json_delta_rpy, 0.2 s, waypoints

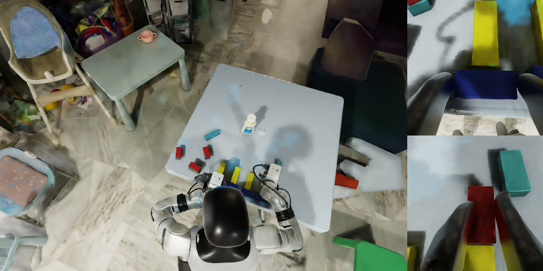R 288 -263 24, 70 -31 -65, -40 -92 1, 26. L 257 -15 22, 66 -27 -70, -39 -92 -1, 55. Camera -37 54 1019, 47 -1 -88, -3 -100 0

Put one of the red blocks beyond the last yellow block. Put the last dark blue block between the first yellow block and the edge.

{"right": {"position": {"x": -1.4, "y": 1.7, "z": -2.2}, "rotation": {"roll": 0.1, "pitch": -0.3, "yaw": 0.4}, "grip": 0.00}, "left": {"position": {"x": 3.0, "y": -0.6, "z": -2.2}, "rotation": {"roll": -0.3, "pitch": 0.1, "yaw": -0.1}, "grip": 0.19}}
